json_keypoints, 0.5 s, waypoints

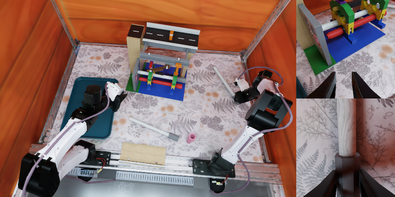R 392 -476 26, 22 9 -97, 42 -91 1, 28. L 285 160 170, 67 -61 -42, -67 -74 0, 22. Camera -135 19 940, 47 2 -88, 8 -100 2
{"right": {"points": [366.2, -486.8, 143.1, 382.3, -453.9, 26.4, 402.0, -497.2, 26.6]}, "left": {"points": [204.0, 233.2, 221.0, 270.8, 144.9, 170.3, 298.7, 175.7, 170.3]}}

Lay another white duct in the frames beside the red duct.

{"right": {"points": [365.4, -486.6, 190.0, 387.6, -466.3, 73.4, 396.0, -484.4, 73.5]}, "left": {"points": [204.1, 233.3, 221.0, 270.7, 144.7, 170.4, 298.8, 175.8, 170.4]}}
